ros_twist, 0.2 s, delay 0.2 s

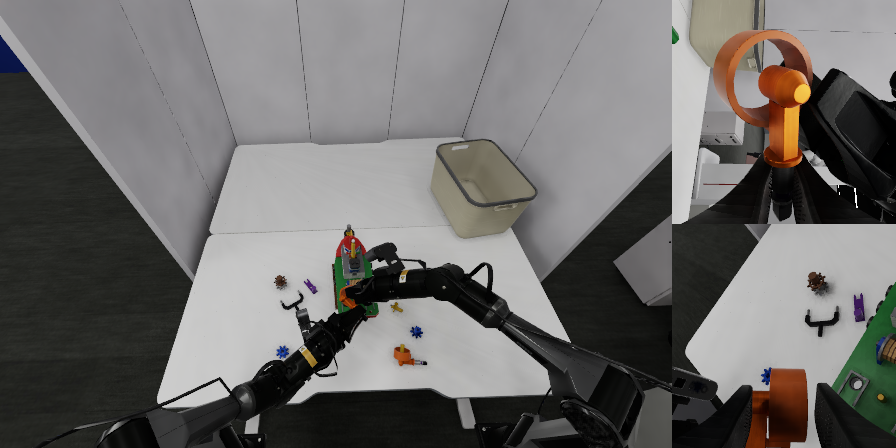R 291 29 296, 29 72 -63, 56 -66 -50, 37. L 239 25 280, 64 -77 0, 1 1 100, 12. Camera -45 70 929, 65 0 -76, -3 -100 -3

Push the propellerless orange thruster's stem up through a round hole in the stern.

right_twist: {linear: {x: 0.001, y: -0.001, z: -0.004}, angular: {x: 0.00, y: 0.00, z: 0.00}}
right_gripper: {position: 0.038}
left_twist: {linear: {x: 0.000, y: 0.000, z: 0.000}, angular: {x: 0.00, y: 0.00, z: 0.00}}
left_gripper: {position: 0.000}
